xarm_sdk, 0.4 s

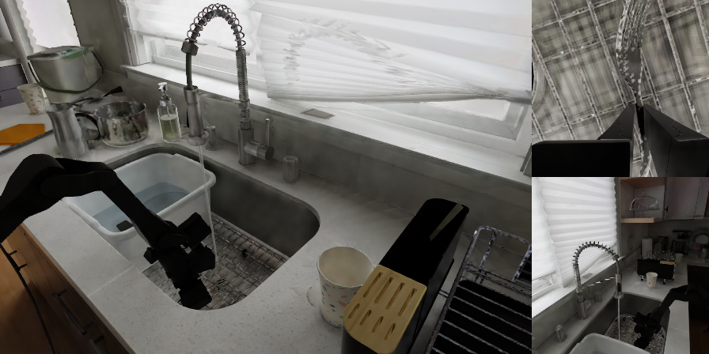R 452 -47 -196, 23 -8 -97, -31 -95 0, 5. Camera 134 -587 513, 63 57 -52, 66 -75 -2
arm.set_servo_cartesian([451.8, -47.3, -196.3, 179.9, -13.8, -18.2])
arm.set_gripper_position(50)

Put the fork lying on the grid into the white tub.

arm.set_servo_cartesian([451.0, -46.5, -171.8, 180.0, -13.8, -18.2])
arm.set_gripper_position(0)
